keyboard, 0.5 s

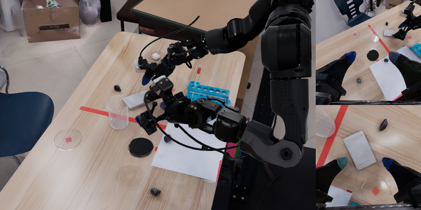R -44 883 1018, -56 82 -7, -11 0 99, 93. L -18 715 736, -62 55 57, 71 9 69, 87. Camera 912, 0 68 73, 100 -1 0

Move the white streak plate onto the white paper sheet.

R> f12 w1 L> x1
